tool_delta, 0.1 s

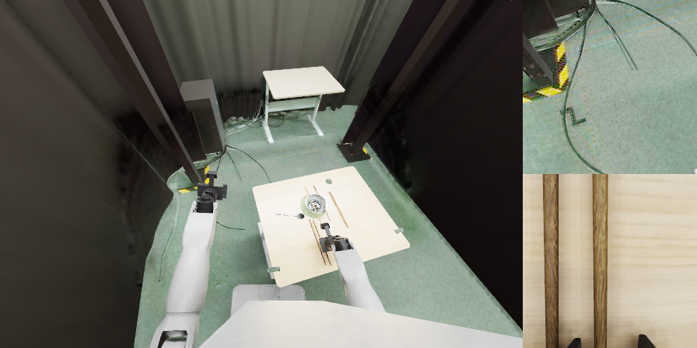R 356 985 219, -5 95 30, 98 -1 21, 28. L -234 725 432, -9 61 79, 99 15 0, 89. Base. Camera 999, 0 82 57, 100 -1 0

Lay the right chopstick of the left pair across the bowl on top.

R500501500500500501472 L500500500500500500499 B500500500
